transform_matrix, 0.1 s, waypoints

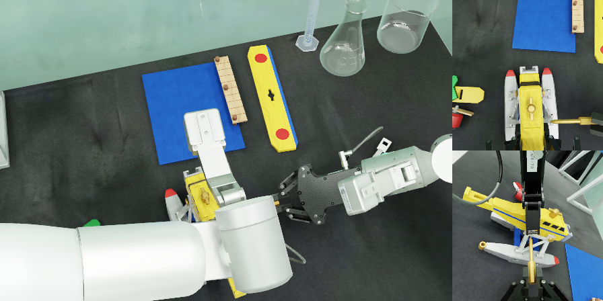R 441 -95 76, 15 89 -43, 86 9 50, 11. L 421 4 95, 50 6 -86, 12 -99 0, 30. Camera 98 64 821, 51 -12 -85, -23 -97 0
right matrix: -0.489 0.859 0.154 0.441 0.444 0.093 0.891 -0.095 0.751 0.504 -0.427 0.076; gripper: 0.011
left matrix: 0.858 0.121 0.498 0.421 0.105 -0.993 0.060 0.004 0.502 0.000 -0.865 0.095; gripper: 0.030

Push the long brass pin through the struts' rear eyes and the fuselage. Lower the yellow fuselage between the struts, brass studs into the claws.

right matrix: -0.490 0.858 0.152 0.439 0.441 0.093 0.893 -0.088 0.752 0.505 -0.424 0.076; gripper: 0.000
left matrix: 0.857 0.109 0.503 0.420 0.094 -0.994 0.056 0.004 0.507 -0.001 -0.862 0.095; gripper: 0.000
